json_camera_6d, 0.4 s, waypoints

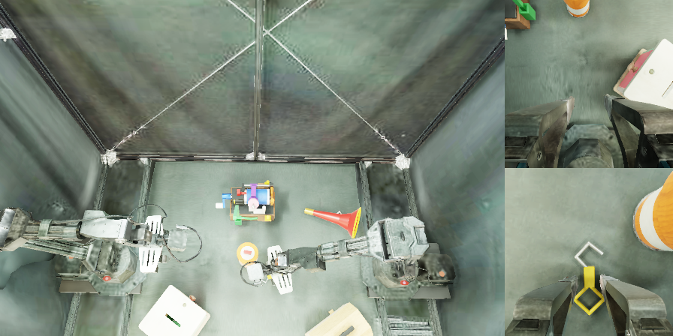R 68 374 1189, -25 49 84, -25 -87 43, 24. L -245 244 1004, 29 43 85, 0 89 -45, 32. Camera 1245, 1 -45 -89
{"right": {"position": [0.068, 0.374, 1.189], "rotation": [-0.936, 0.100, -0.337, -0.249, -0.866, 0.433], "gripper": 0.024}, "left": {"position": [-0.245, 0.244, 1.004], "rotation": [0.957, -0.130, -0.261, -0.002, 0.892, -0.452], "gripper": 0.032}}

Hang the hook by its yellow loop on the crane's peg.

{"right": {"position": [0.067, 0.375, 1.190], "rotation": [-0.937, 0.087, -0.339, -0.238, -0.868, 0.435], "gripper": 0.024}, "left": {"position": [-0.245, 0.244, 1.004], "rotation": [0.956, -0.127, -0.263, -0.006, 0.891, -0.453], "gripper": 0.032}}
